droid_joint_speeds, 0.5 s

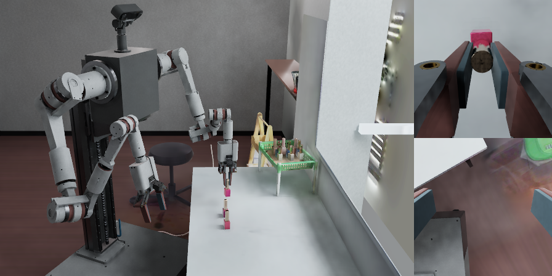R joints 124 -67 -83 -117 28 137 9, 448 -418 246, 24 -1 -97, -4 -100 0, 78. L joints -109 -91 143 -108 -17 119 -7, 465 152 119, 1 -1 -100, -80 -60 0, 15. Torso joints 601. Base. Camera 1093 -1412 943, -40 85 -34, 91 42 0

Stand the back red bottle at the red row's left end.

[0.00, 0.00, 0.00, 0.00, 0.00, 0.00, 0.00, 0.00, 0.15, -0.01, 0.04, 0.15, 0.15, -0.22, 0.05, 0.93, 0.000, 0.000, 0.000, 0.000]
